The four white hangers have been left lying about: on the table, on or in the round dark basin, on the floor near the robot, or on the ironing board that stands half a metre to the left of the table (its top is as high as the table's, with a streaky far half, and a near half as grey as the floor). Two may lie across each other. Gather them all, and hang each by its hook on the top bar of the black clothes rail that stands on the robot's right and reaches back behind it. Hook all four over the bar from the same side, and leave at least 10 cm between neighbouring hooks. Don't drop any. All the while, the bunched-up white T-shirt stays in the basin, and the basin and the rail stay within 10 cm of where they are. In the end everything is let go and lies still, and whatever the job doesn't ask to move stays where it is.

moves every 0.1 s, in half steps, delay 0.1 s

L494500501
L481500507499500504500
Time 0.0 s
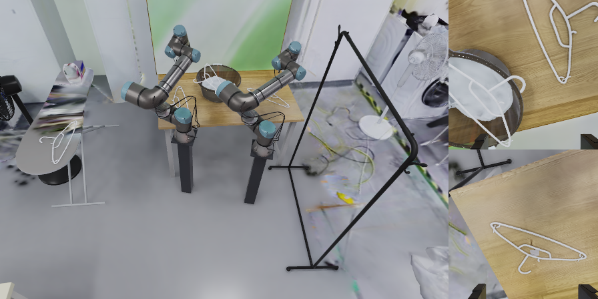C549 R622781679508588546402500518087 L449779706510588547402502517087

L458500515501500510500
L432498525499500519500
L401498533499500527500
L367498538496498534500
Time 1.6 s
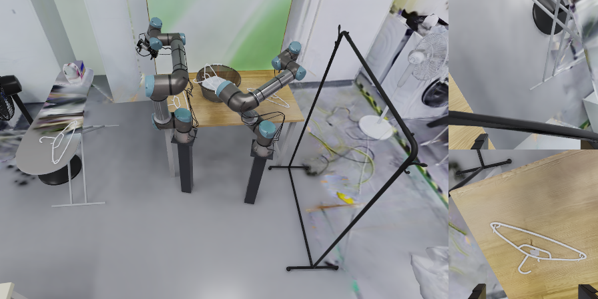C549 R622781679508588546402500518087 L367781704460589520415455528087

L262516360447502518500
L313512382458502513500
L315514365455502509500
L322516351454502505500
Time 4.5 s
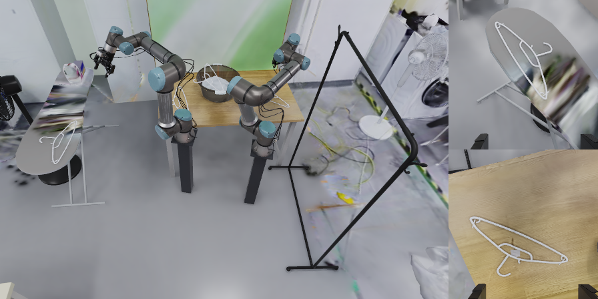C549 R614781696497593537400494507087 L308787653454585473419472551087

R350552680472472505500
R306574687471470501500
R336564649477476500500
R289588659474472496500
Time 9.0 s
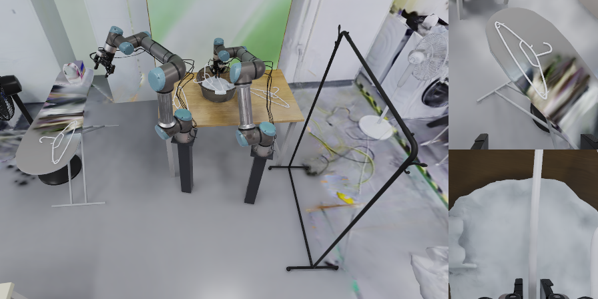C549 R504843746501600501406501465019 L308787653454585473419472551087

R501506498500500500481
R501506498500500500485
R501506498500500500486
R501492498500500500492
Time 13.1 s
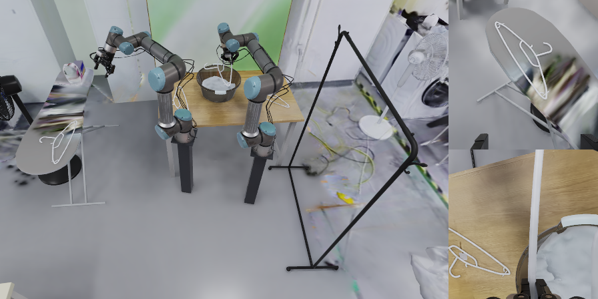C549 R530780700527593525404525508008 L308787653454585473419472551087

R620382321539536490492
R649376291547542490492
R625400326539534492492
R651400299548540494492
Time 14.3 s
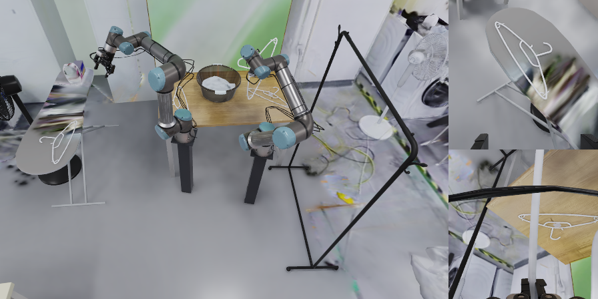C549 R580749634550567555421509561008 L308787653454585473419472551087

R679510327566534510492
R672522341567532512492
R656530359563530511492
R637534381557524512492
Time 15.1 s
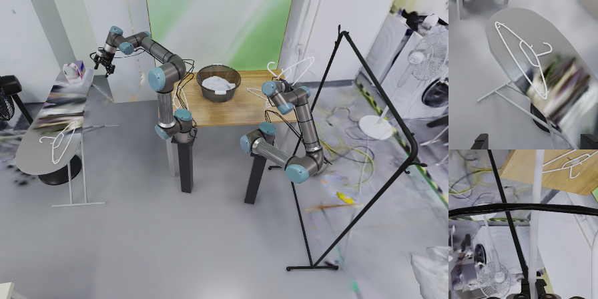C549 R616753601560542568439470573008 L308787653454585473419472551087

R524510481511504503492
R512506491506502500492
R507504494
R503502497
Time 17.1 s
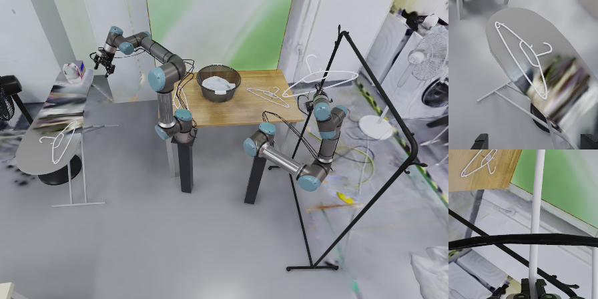C549 R651734573521523595462412530008 L308787653454585473419472551087

R715496412547464573492
R720514424545466571492
R680522446535472555492
R629520463524480539492
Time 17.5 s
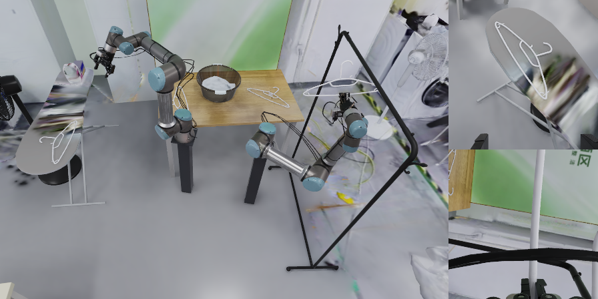C549 R675733563503508600486401509008 L308787653454585473419472551087

R585516478515488525492
R548510488508492515492
R525504494504496507492
R514502497
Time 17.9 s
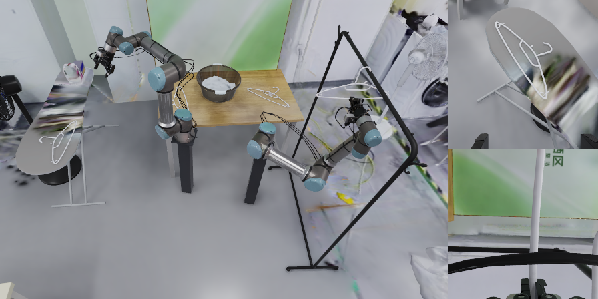C549 R687735560496501600498400500008 L308787653454585473419472551087

R508502498
R506500499
hold
hold
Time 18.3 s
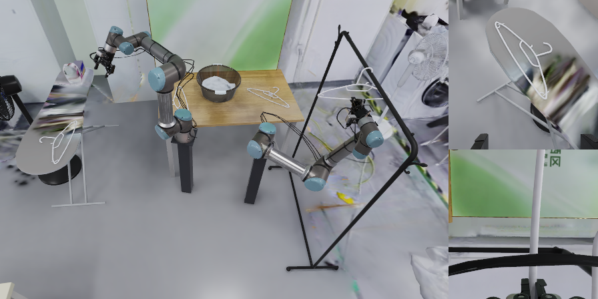C549 R689735559495500600499400500008 L308787653454585473419472551087

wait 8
R508500500
R521502501
R533504500498502499492
R545504499
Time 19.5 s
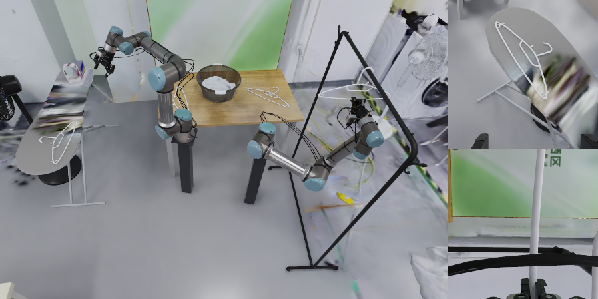C549 R690736559496500600499400500008 L308787653454585473419472551087

R549506498496502499492
R551504497
R547504498
R543512499
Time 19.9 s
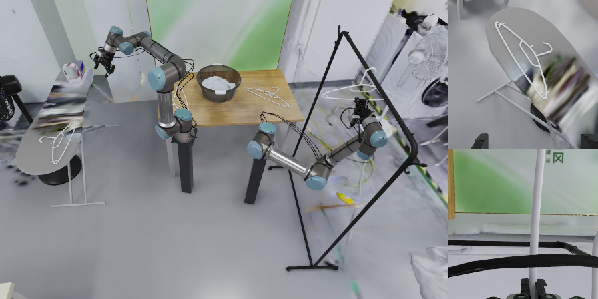C549 R694736559496501600498400501008 L308787653454585473419472551087

R539520500
R531524500
R523532500
R518540499
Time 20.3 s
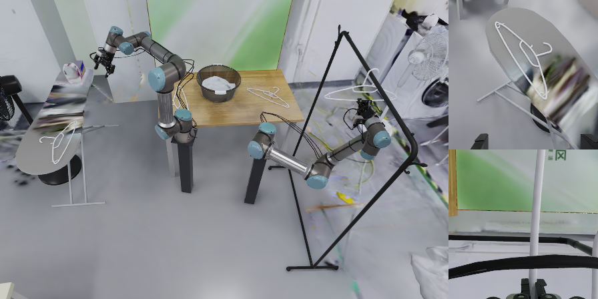C549 R699738559497502600498400502008 L308787653454585473419472551087

R514540498
R508534500
R502528501
R502520501500500500522
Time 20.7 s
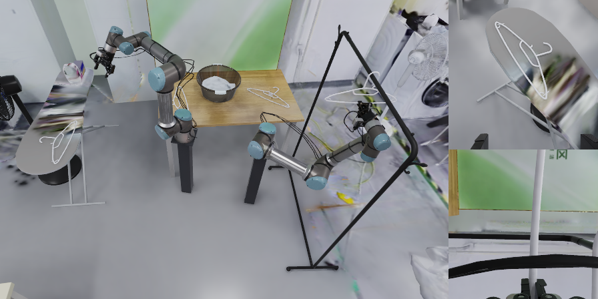C549 R700742559497502600498400502008 L308787653454585473419472551087

R500514500500500500522
R500510500500500500522
R500508500500500500522
R501506489500500500513
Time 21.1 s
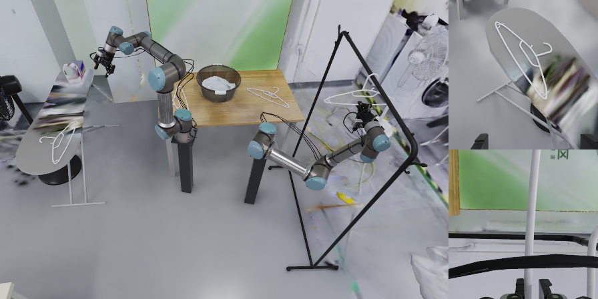C549 R700743559497502600498400502024 L308787653454585473419472551087

R501506481
R501504473
R504496466
R505488462
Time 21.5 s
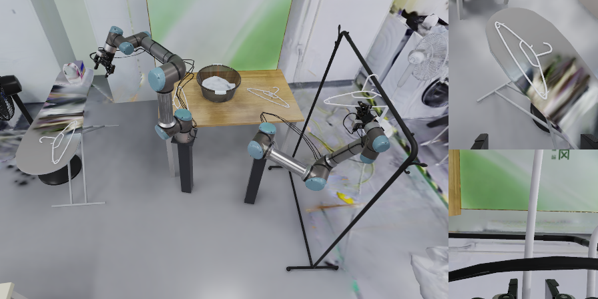C549 R700744557497502600498400502030 L308787653454585473419472551087

R504480460
R504476458
R503474456
R503472456
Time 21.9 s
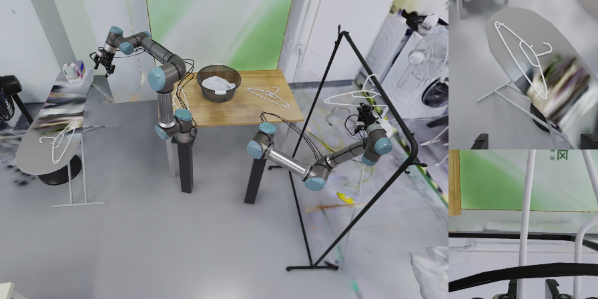C549 R700742553497502600498400502030 L308787653454585473419472551087

R502474460
R503480470
R501486481
R501492489
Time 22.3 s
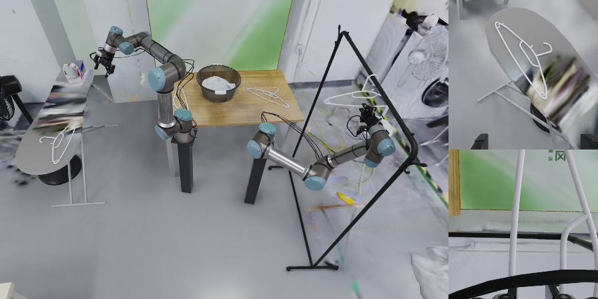C549 R701739548497502600498400502030 L308787653454585473419472551087

R500496494
R501498496
hold
hold
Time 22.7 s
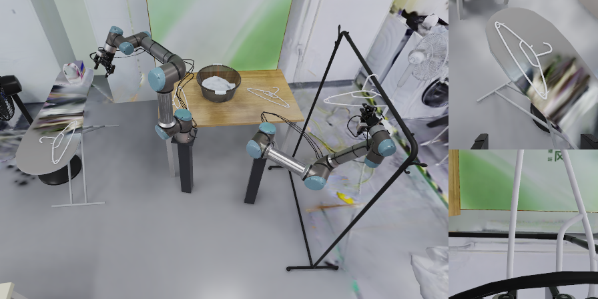C549 R701739548497502600498400502030 L308787653454585473419472551087

hold
hold
R491494498498502499500
R464482488496508491500
R424464476489518480500
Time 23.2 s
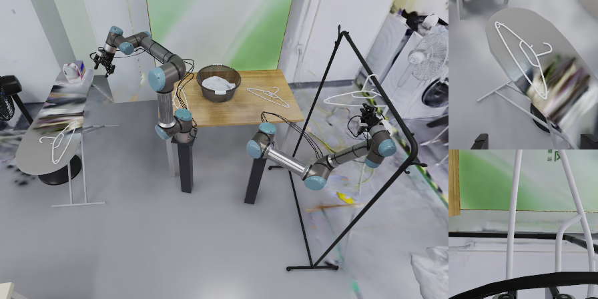C549 R700738547497502600498400502030 L308787653454585473419472551087

R372444466481532468500
R317428468472546454500
R270418478461558442500
R309434489465548453500
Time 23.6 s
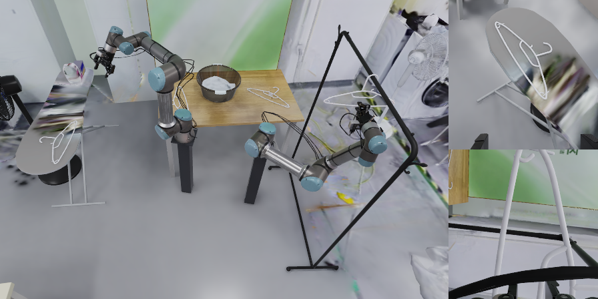C549 R687732543509508599487401509030 L308787653454585473419472551087

R286436511458556447500
R269444540446562443500
R314460541455552454500
R297468572444560448500
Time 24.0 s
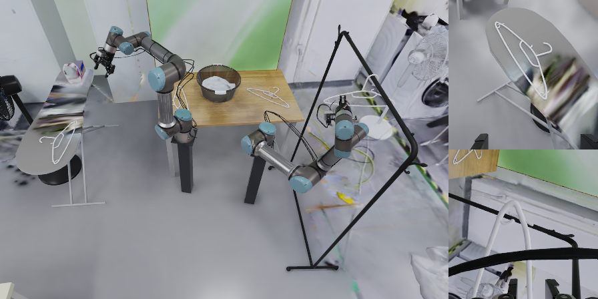C549 R661724543535520592471409531030 L308787653454585473419472551087

R298482605431568447500
R295500643416578445500
R344506624430564458500
R366528646420566461500
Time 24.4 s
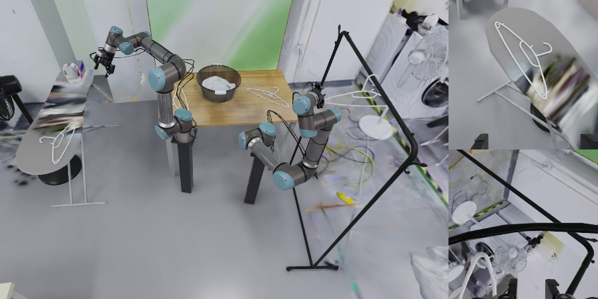C549 R633720555567532567466433566030 L308787653454585473419472551087

R396550660413568466500
R420574673403574469500
R452596677397576475500
R485612667395574483500
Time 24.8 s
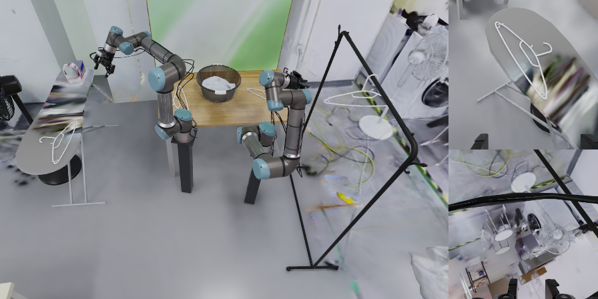C549 R620725574587539531482466592030 L308787653454585473419472551087

R514622643399570493500
R533622615409562500500
R543614586421554506500
R542598561436544508500
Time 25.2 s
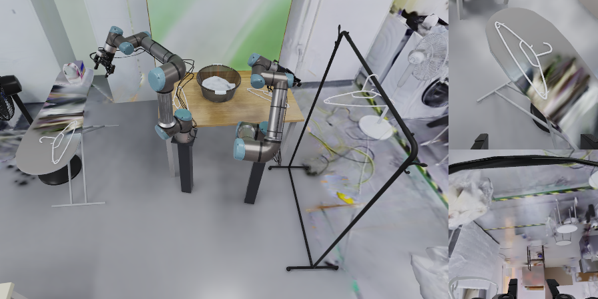C549 R621737590591541494506501600030 L308787653454585473419472551087

R535576539454532507500
R524552523470520505500
R516532513483512504500
R508518506490506502500
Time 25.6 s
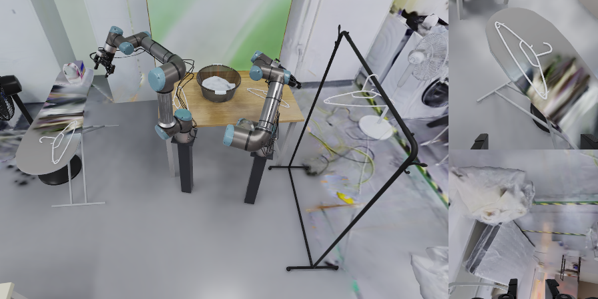C549 R625747596587539471521524595030 L308787653454585473419472551087

R505510503
R502508501
R502506501
R500504500
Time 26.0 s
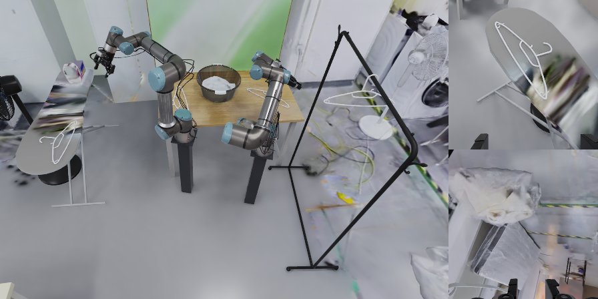C549 R626748596586539469522526594030 L308787653454585473419472551087

hold
hold
hold
R500504506
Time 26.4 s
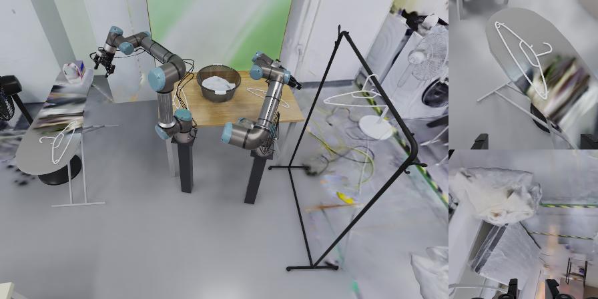C549 R626749596586539468523526594030 L308787653454585473419472551087

R503516526504502507500
R508536556506504515500
R513564592509508527500
R518594629512512538500
